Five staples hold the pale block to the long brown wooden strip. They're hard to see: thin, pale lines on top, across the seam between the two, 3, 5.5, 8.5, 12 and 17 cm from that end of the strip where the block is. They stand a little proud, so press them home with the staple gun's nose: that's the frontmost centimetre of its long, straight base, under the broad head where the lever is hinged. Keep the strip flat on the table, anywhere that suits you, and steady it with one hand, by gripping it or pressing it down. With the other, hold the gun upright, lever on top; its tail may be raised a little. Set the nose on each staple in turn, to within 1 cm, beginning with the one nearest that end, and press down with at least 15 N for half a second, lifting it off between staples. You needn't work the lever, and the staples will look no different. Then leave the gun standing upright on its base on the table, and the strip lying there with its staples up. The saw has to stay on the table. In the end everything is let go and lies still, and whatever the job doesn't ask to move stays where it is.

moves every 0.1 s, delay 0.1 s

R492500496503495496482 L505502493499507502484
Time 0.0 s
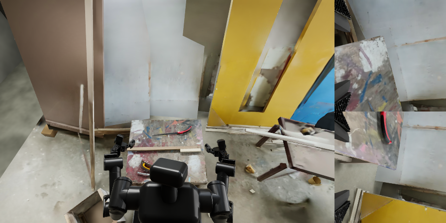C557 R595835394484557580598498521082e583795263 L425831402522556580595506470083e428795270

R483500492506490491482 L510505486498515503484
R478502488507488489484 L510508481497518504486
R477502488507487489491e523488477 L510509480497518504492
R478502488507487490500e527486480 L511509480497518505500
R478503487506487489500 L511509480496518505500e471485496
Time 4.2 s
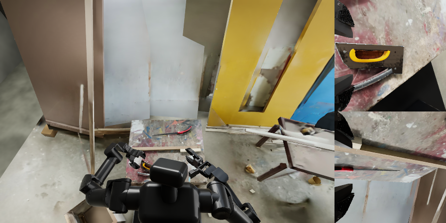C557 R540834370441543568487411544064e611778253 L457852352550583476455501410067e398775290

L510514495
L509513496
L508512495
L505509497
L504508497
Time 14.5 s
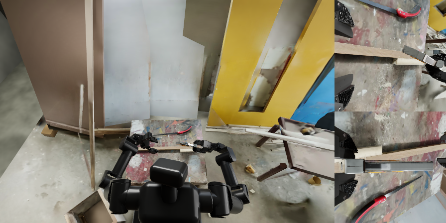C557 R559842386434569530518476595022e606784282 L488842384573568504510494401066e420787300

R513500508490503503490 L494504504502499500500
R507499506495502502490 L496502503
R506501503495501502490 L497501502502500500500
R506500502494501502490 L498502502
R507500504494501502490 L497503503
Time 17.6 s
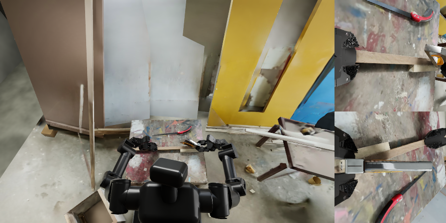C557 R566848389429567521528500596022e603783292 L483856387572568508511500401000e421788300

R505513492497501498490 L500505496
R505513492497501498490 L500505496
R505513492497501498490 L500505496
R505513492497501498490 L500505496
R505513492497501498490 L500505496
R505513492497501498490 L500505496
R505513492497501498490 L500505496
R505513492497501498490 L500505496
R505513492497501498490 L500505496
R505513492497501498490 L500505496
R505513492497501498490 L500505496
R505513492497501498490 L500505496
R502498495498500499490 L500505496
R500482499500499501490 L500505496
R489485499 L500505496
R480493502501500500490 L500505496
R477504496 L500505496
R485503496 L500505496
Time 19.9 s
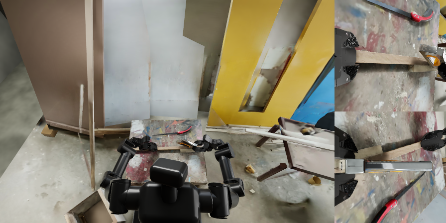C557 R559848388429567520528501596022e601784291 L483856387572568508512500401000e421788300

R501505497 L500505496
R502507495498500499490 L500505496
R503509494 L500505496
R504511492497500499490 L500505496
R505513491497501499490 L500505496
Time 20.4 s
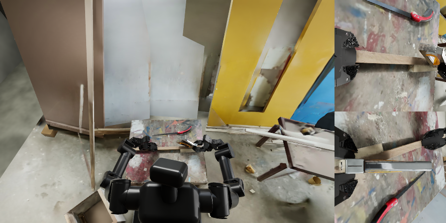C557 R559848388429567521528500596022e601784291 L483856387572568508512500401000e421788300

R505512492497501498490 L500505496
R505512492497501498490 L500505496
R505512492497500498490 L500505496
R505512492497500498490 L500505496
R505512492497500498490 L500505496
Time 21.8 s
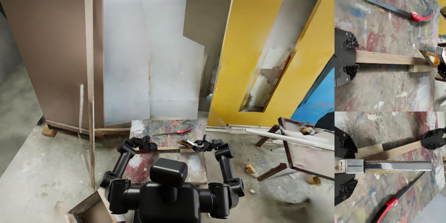C557 R559848388429567521529500596022e601784291 L483856387572568508512500401000e421788300

R505512491497500498490 L499510494
R505512492497500498490 L499509494
R505512492497501498490 L499509494
R505512492497501498490 L499509494
R505512492497500498490 L499509494
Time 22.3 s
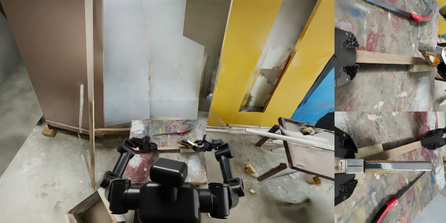C557 R559848388429567521529500596022e601784291 L483856387573568508511500401000e421788300

R505512491 L499509494
R505512492497501499490 L499509494
R505512492497501498490 L499509494
R505512492497501498490 L499509494
R505512491498500498490 L499509494
R505512491 L499509494
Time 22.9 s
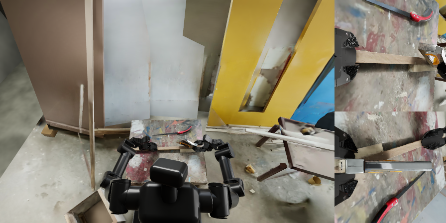C557 R559848388429567521529500596022e601784291 L483856387573568508511500401000e421788300

R505512492497501498490 L499509494
R505512492497501498490 L499509494
R505512492497501499490 L499509494
R502497495498500500490 L499509494
R500482499500499501490 L499509494
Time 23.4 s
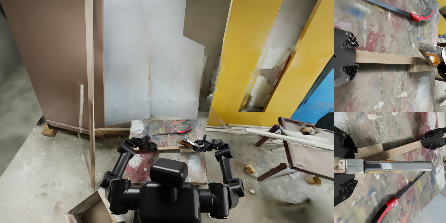C557 R560848388429567521529500596022e601785291 L483856387573568508511500401000e421788300

R487485499 L499509494
R478493501502500502490 L499509494
R474503496 L499509494
R482504495 L499509494
R492506498 L499509494
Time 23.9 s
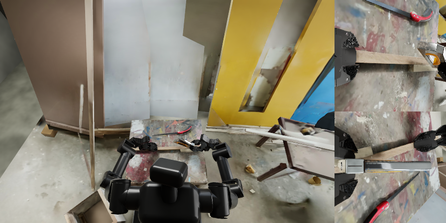C557 R552845388428566521528500596022e600786290 L483856387573568508511500401000e421788300

R498510499 L499509494
R500509499 L499509494
R501506499 L499509494
R502506499 L499509494
R501505498 L499509494
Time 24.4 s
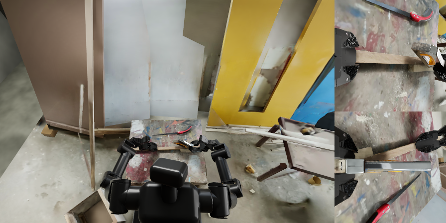C557 R551848388428566521528500596022e599786290 L483856387573568508511500401000e421788300

R502507497499501499490 L499509494
R504509495 L499509494
R505511493497501498490 L499509494
R506513492497501498490 L499509494
R505512492497501498490 L499509494
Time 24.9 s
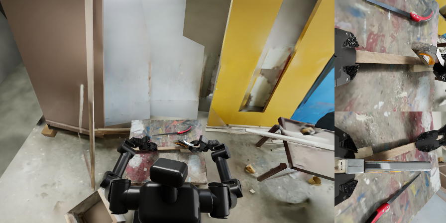C557 R551848388428565522529500596022e599786290 L483856387573568508511500401000e421788300

R505512492497500498490 L499509494
R505512492497500498490 L499509494
R505512492497500498490 L499509494
R505512493497501498490 L499509494
R505512493497501498490 L499509494
R505512492497500498490 L499509494
R505512492497500498490 L499509494
R505512492497500498490 L499509494
R505512492497501498490 L499509494
R505512492497501498490 L499509494
R505512492497500498490 L499509494
R505512492 L499509494
R505512492497500498490 L499509494
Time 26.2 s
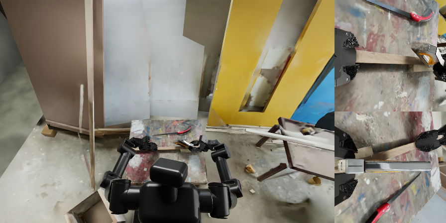C557 R551848388428566522529500596022e599786290 L483856387573568508511500401000e421788300

R505512492497501498490 L499509494
R502497496499500500490 L499509494
R500482499500499501490 L499509494
R487485499 L499509494
R476492502 L499509494
R473502497 L499509494
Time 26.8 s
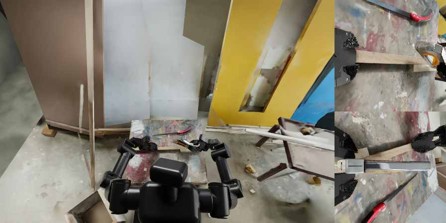C557 R549845388427565521528500596022e599786289 L483856387573568508511500401000e421788300

R479502497500500500490 L499509494
R491506498 L499509494
R497510498 L499509494
R500510498 L499509494
R501508497 L499509494
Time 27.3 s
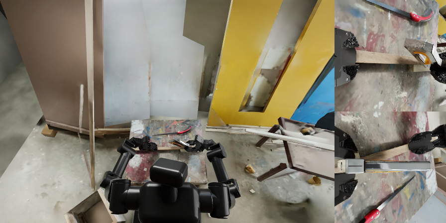C557 R542847387427565522529500596022e596788289 L483856387573568508511500401000e421788300

R501506498 L499509494
R501506497 L499509494
R502507496498501499490 L499509494
R503509495 L499509494
R504511493 L499509494
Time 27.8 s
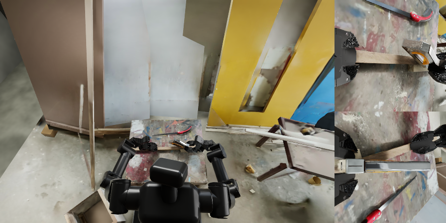C557 R543848387427565522529500596022e595788289 L483856387573568508511500401000e421788300

R505513492497500498490 L499509494
R505512493497501498490 L499509494
R505512493497501498490 L499509494
R505512493497501498490 L499509494
R505512493497500498490 L499509494
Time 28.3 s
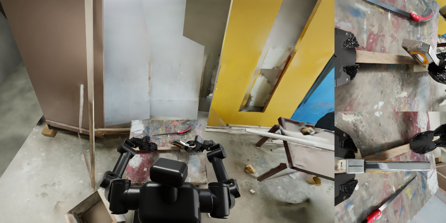C557 R543848387427565522529500596022e595788289 L483856387573568508511500401000e421788300

R505512493497500498490 L499509494
R505512493498501498490 L499509494
R505512493498501498490 L499509494
R505512492497501498490 L499509494
R505512492497500498490 L499509494
R505512493497500498490 L499509494
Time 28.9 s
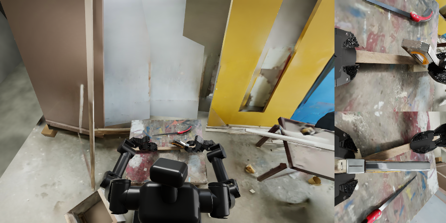C557 R543848388427565522529500596022e595788289 L483856387573568508511500401000e421788300

R505512493497500498490 L499509494
R505512493497500498490 L499509494
R505512492498501498490 L499509494
R505512492 L499509494
R505511492497501498490 L499509494
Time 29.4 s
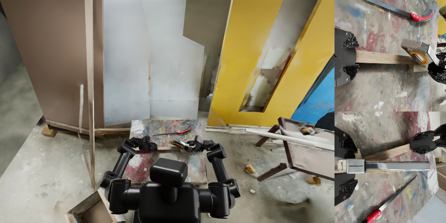C557 R543848387427565522529500596022e595788289 L483856387573568508511500401000e421788300

R505511493497500498490 L499509494
R502497496498499500490 L499509494
R500482498500498501490 L499509494
R484484500 L499509494
R470489503503500502490 L499509494
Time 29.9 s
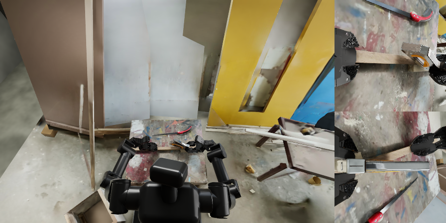C557 R543847386428566520529502596022e596788289 L483856387573568508511500401000e421788300

R465496500 L499509494
R472497499 L499509494
R482496501 L499509494
R490500502 L499509494
R495504503 L499509494
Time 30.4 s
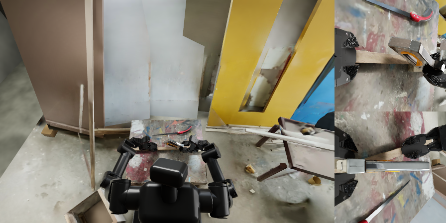C557 R531847386427565521529501596022e591790289 L483856387573568508511500401000e421788300

R498504502 L499509494
R498502501 L499509494
R500503500 L499509494
R500503500 L499509494
R502505498499501499490 L499509494
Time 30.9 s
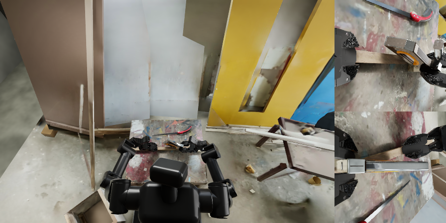C557 R531848387426564522528500596022e591790289 L483856387573568508511500401000e421788300

R503508497 L499509494
R504510496498501499490 L499509494
R505511495497501498490 L499509494
R505511495497501498490 L499509494
R505510495 L499509494
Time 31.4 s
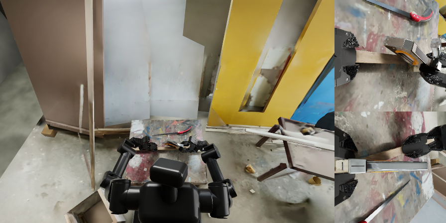C557 R531849387426564522529500596022e591790289 L483856387573568508511500401000e421788300

R505510495 L499509494
R505510495 L499509494
R505510495 L498509494
R505510495 L499509494
R505510495 L499509494
R505510495 L499509494
R505510495 L499509494
R505510495 L498509494
R505510495 L498509494
R505510495 L499509494
R505510495 L499509494
R503497495499500499490 L499503496
R501484495 L500497497
R501484481499500497490 L499483499
R500486473501501495490 L499469503501501500500
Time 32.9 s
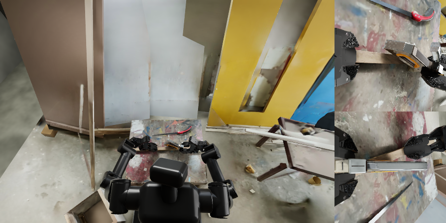C557 R532847384428566521529502596022e592790287 L483855386572569507512498401000e421788300

R500494473500501496490 L499471507503500499500
R501496472500501496490 L495478503
R503497470500502494490 L491480499
R503499466499502493490 L490478500
R499503472500501495490 L489477500
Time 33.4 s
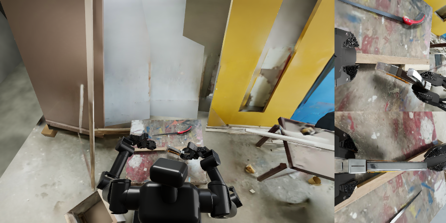C557 R533847369437574522533501594022e595790275 L480843387572569508512500401000e417786299

R498506479500501497490 L489478499
R499507484500501498490 L490480500
R499502492 L495488500
R499504498 L498495500
R499507501 L500498500
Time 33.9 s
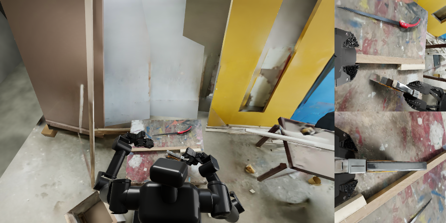C557 R533850361441577522535500594022e596790267 L476835387572569509512500401000e413785298

R499509500 L500498500
R497507499 L500498500
R497505500 L500498501
R498505500
R499506499
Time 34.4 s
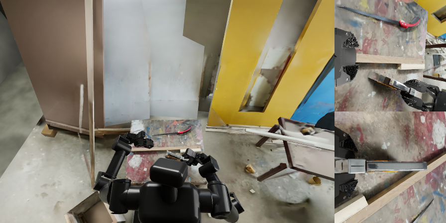C557 R533854361440577523535499594022e596790267 L476835386572569508512500401000e413785297

R499507499
R499506499
R500504499
R500503499
R500503499
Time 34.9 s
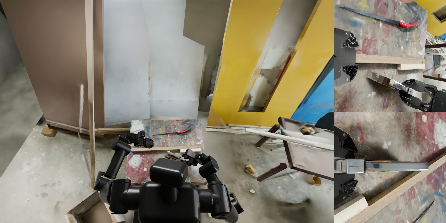C557 R533855361440577523534499594022e596790267 L476835387572568508512500401000e413785297

R500503499
R500503499
R500503499
R500503498
R501503498
R501503498
R501503498
R501503498
R501503498
R501503498
R501503498499500499522
R501503498499500499522
R500502499499500499520
R500499501500500500510
R499498501
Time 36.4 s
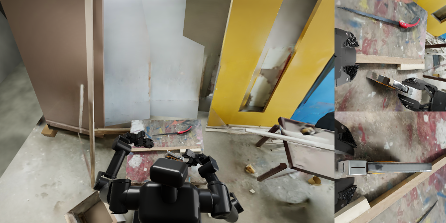C557 R533856361441578522535500594041e595791267 L476835387572568508512500401000e413785298

hold
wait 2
R502496500
R504493499
R514478496
R523466492
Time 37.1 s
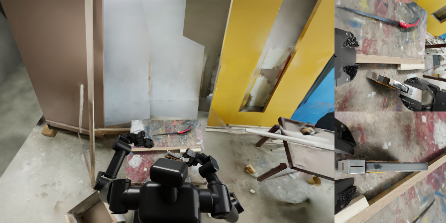C557 R534853360441577522535500594043e597790267 L476835387572568508512500401000e413785298

R528458493
R527459492
R516475495
R506492499
R500501498
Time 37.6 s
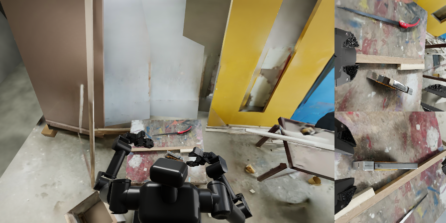C557 R544837357441577523535499594043e604785263 L476835387572568508512500401000e413785298

R500501498
R500501498
R501501498
hold
hold
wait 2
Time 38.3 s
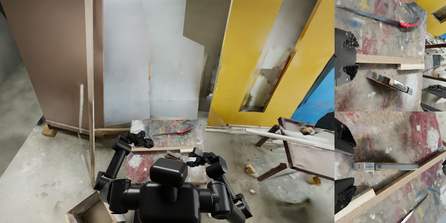C557 R544838357441577522535500594043e604785262 L476835387572568508512500401000e413785298

hold
hold
hold
hold
hold
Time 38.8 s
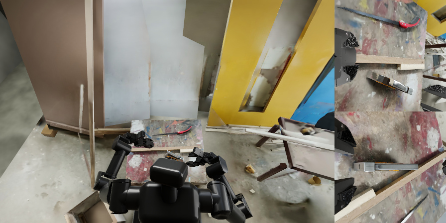C557 R544838357441577522535500594043e604785262 L476835387572568508512500401000e413785298

hold
hold
hold
hold
hold
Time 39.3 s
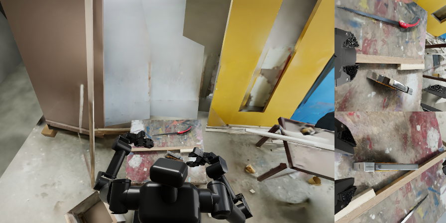C557 R544838357441577522535500594043e604785262 L476835387572568508512500401000e413785298

done
